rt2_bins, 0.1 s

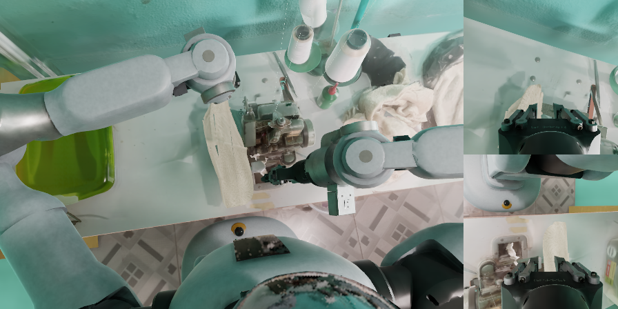R 226 -71 198, 9 43 -90, 1 90 43, 27. L 469 4 197, 28 -11 -95, 22 -96 18, 27. Camera 114 36 981, 23 -3 -97, -14 -99 0

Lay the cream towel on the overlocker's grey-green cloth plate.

1 128 128 128 128 128 128 185 128 128 128 128 128 128 185
